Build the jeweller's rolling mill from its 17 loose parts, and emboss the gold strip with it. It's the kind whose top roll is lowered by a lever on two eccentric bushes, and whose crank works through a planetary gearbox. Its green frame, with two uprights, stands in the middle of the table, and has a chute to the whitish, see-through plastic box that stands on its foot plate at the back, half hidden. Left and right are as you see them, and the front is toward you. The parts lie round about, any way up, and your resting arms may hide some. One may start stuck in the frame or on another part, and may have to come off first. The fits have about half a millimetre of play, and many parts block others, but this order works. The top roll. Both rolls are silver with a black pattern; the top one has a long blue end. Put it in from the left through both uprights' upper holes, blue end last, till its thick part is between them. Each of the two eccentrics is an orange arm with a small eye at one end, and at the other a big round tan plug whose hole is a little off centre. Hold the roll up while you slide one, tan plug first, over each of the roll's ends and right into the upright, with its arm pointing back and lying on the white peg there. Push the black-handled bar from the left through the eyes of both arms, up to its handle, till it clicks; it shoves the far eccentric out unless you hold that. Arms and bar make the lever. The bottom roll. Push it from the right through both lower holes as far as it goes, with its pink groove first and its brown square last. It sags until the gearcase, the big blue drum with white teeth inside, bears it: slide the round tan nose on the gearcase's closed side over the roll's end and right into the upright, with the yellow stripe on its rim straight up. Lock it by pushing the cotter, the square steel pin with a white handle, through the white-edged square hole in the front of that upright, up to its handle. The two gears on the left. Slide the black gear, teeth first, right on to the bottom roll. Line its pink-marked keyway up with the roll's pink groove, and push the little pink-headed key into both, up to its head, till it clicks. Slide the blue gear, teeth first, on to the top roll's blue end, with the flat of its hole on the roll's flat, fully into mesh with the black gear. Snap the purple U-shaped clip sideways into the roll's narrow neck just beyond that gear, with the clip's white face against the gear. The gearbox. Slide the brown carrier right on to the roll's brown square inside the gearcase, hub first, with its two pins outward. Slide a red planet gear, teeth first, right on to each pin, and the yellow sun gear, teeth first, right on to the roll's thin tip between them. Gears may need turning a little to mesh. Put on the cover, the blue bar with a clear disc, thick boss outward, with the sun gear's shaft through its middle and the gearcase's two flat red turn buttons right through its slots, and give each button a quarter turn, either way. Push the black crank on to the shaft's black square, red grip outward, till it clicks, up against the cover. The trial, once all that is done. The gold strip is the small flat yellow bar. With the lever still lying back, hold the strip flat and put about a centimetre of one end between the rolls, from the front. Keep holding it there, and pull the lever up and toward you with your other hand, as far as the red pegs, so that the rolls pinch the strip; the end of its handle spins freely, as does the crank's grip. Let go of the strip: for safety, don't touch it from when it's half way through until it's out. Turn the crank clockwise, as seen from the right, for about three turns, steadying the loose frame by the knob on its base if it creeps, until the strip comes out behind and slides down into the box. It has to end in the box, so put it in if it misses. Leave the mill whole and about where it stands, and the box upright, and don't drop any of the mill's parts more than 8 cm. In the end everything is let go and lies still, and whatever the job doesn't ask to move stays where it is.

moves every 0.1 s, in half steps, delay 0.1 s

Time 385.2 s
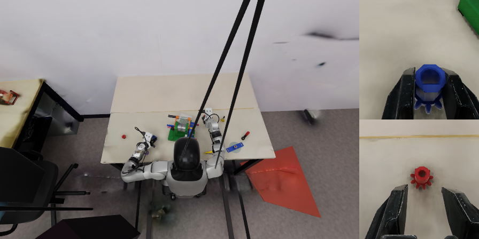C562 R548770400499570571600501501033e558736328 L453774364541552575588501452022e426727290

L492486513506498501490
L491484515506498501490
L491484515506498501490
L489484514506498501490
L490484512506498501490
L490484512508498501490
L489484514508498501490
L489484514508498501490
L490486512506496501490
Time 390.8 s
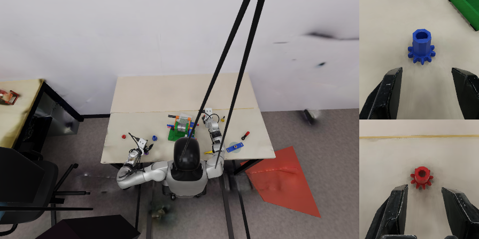C562 R548770400499570571600501501033e558736328 L443769350547550572581507442046e425717280

L459474469516538527500
L459478467515538529500
L463482465515538529490
L463484465514536527490
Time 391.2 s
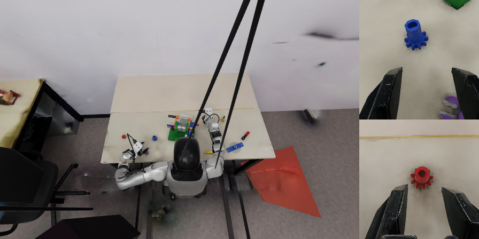C562 R548770400499570571600501501033e558736328 L438766344556553564565520427045e424716279

L468488464514536527494
L471488467515536529500
L477492468515536529500
L479496468515534529500
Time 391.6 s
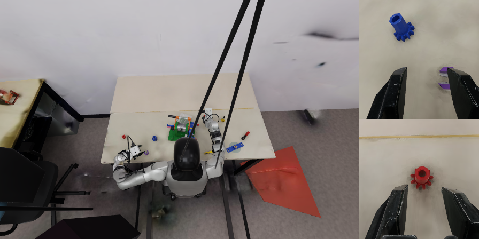C562 R548770400499570571600501501033e558736328 L434765336562558553539535415037e425717280

L485500471515534529500
L491502472515534529500
L496506475515532531500
L500508476515532531500
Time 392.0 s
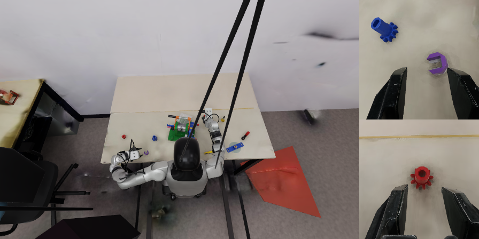C562 R548770400499570571600501501033e558736328 L432766331562564544514547413037e425718280

L501506480515532531500
L503506480515532531500e504510487
L503502484515532533500e505510483
L500500488515530533500
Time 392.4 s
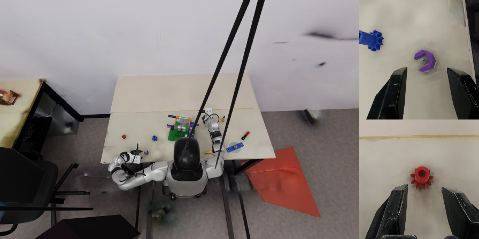C562 R548770400499570571600501501033e558736328 L433768328558572538489554417037e425719278

L495496491512530537500
L493494493512530537500
L490490498512528537500
L490488500512528537500
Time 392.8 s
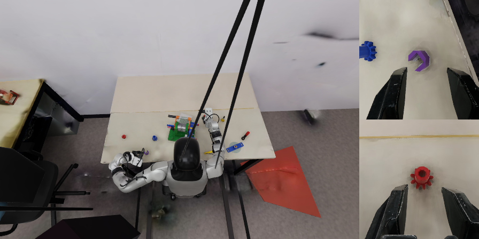C562 R548770400499570571600501501033e558736328 L432767327549581533462554425037e426720276

L487486502510526538500
L487484506509524540500
L488484512509522540500
L491484517511520540500
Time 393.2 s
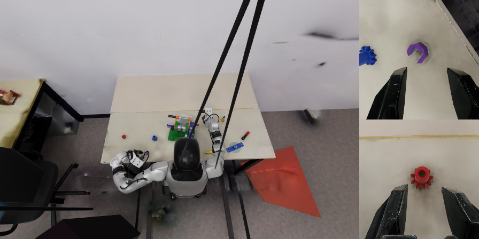C562 R548770400499570571600501501033e558736328 L431765327536588531441547434037e426720275

L498488526513520541500
L504490533516518539500
L511496540518516540500
L517500541520516538500
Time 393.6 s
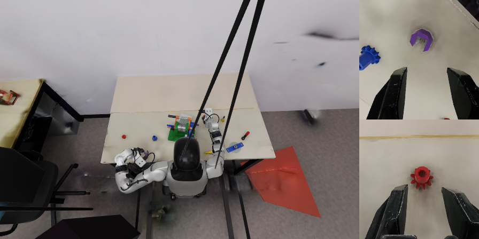C562 R548770400499570571600501501033e558736328 L431763333516592536422534447037e427723276

L524506547522516538500
L528512549522516538500
L533516554522514538500
L537518557522514538500
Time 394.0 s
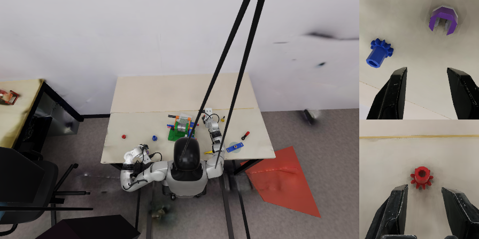C562 R548770400499570571600501501033e558736328 L437764343500588548411523460037e429730279

L539520555522512536500
L536520549519510532500
L530518540516508525500
L523514532513508520500
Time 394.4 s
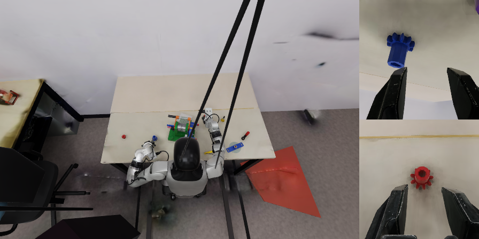C562 R548770400499570571600501501033e558736328 L443766351491580559406513468037e431737285

L520512526509506516500
L518508523508506514500
L515508519506504511500
L512506514507504509500
